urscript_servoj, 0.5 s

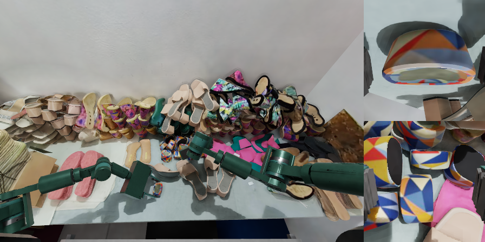R joints -61 99 44 -68 -22 85 42, 490 -89 103, 60 -15 -79, 24 -91 35, 64. L joints 67 68 -31 -84 -62 48 -129, 283 136 27, -12 -64 -76, 98 -20 1, 71. Torso joints 19. Base. Camera 60 -1 836, 64 0 -77, 0 -100 0
servoj([-1.0704, 1.7361, 0.7622, -1.1917, -0.3866, 1.4789, 0.7263]) # right
rq_move(51) # right
servoj([1.1665, 1.1891, -0.5396, -1.4639, -1.0897, 0.8444, -2.2528]) # left
rq_move(28) # left
set_torso([0.019])
set_base([0.000, 0.000, 0.0000])

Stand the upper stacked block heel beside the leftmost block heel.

rq_move(53) # right
servoj([1.1653, 1.1507, -0.5572, -1.5633, -1.0758, 0.8959, -2.3136]) # left
rq_move(30) # left
set_base([0.000, 0.000, 0.0005])
